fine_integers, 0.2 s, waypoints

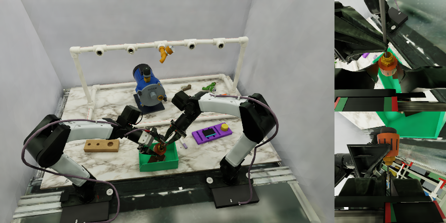R 100 -35 191, -36 70 -61, -57 -68 -45, 5. L 120 -13 134, -37 -85 -38, -78 51 -36, 52. Camera -425 22 886, 71 -9 -70, -12 -99 0
10032,-3456,19112,-22764,5752,7525,496,12035,-1315,13354,7779,-19542,9886,5183

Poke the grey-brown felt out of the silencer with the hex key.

10548,-3383,18442,-22831,5761,7331,0,12003,-1462,13923,7555,-19448,10010,1065
